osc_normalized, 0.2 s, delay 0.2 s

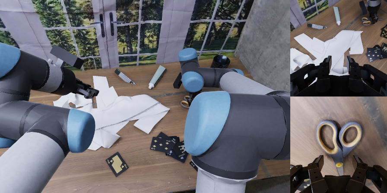R 676 -349 30, -20 -28 -94, 80 -60 0, 60. L 578 115 324, 41 -41 -82, -70 -71 0, 32. Camera 163 -4 775, 62 -10 -78, -15 -99 0

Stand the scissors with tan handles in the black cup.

[0.000, 0.000, 0.000, 0.000, 0.000, 0.000, -0.41, 0.000, 0.000, 0.000, 0.000, 0.000, 0.000, 0.25]
